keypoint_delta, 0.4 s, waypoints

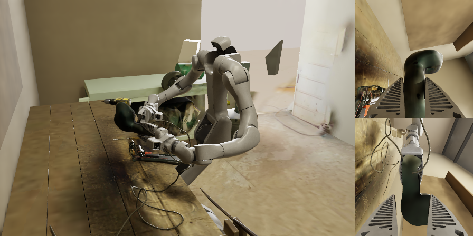R -199 591 1552, -11 -8 -99, 15 -99 6, 85. L -177 594 1458, -70 -5 71, 17 -98 9, 53. Base. Camera 829, 0 34 94, 100 0 0

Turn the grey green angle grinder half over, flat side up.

R501497499502504499507496499 L499501502495538497509458505 B500500500
